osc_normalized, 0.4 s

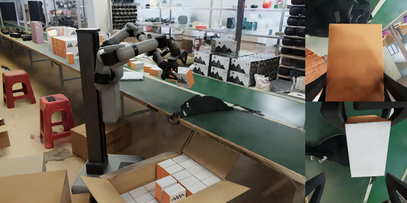R 447 -116 740, 29 34 -89, 53 72 45, 83. L 441 -45 670, 84 -25 -48, 48 76 44, 62. Camera 455 -1688 1092, -10 93 -34, 99 11 0

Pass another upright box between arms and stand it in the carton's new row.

[0.011, 0.045, 0.029, 0.012, -0.013, 0.045, -0.88, 0.004, -0.005, 0.003, 0.000, 0.000, 0.000, 0.53]
